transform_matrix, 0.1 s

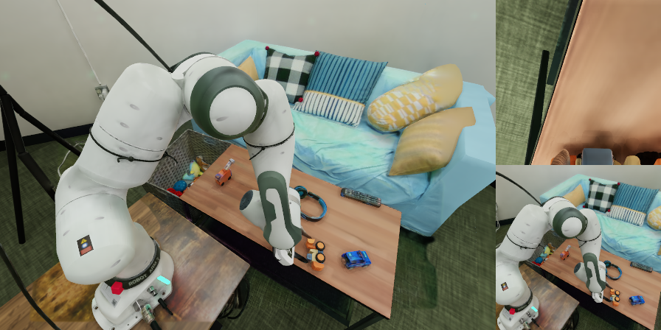R 381 -362 30, 25 -61 -75, 93 37 0, 90. Camera 3 -359 820, 56 40 -73, 58 -82 0
matrix: -0.276 0.928 0.249 0.381 0.697 0.371 -0.613 -0.362 -0.662 0.005 -0.750 0.030; gripper: 0.090

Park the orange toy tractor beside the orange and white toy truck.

matrix: -0.284 0.926 0.249 0.381 0.692 0.378 -0.615 -0.363 -0.663 -0.003 -0.748 0.031; gripper: 0.050
